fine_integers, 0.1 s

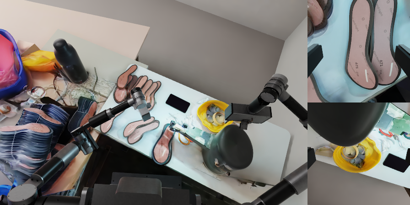R 391 -395 426, 1 0 -100, 4 100 0, 82. L 505 40 149, 0 -9 -100, -87 -49 5, 64. Camera 67 -25 1356, 39 1 -92, 6 -100 2
39100,-39492,42594,593,31320,-14,8187,50537,3968,14913,26441,-15396,651,6420

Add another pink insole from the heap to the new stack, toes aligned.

39103,-39495,42604,597,31329,-7,8187,50340,5387,9907,25419,-15077,-1678,6416
